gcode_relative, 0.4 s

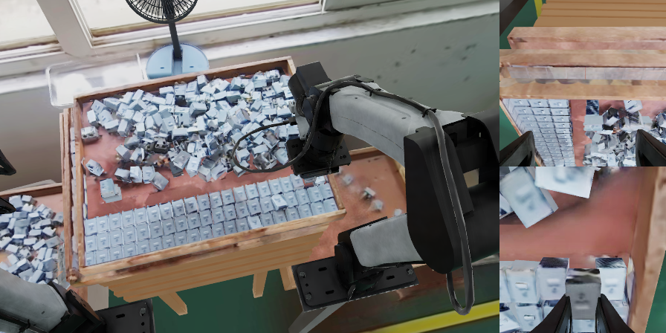R 201 -206 45, 5 1 -100, 0 -100 -1, 19. L 235 313 138, 0 -35 -94, 100 2 -1, 68. Camera -116 -6 737, 45 -11 -88, -22 -97 1

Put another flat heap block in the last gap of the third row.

T1 G91 G1 X0.2 Y0.0 Z-3.8 A0.0 B0.0 C0.0 S5.8
T2 G91 G1 X0.0 Y0.0 Z0.0 A0.0 B0.0 C0.0 S69.1
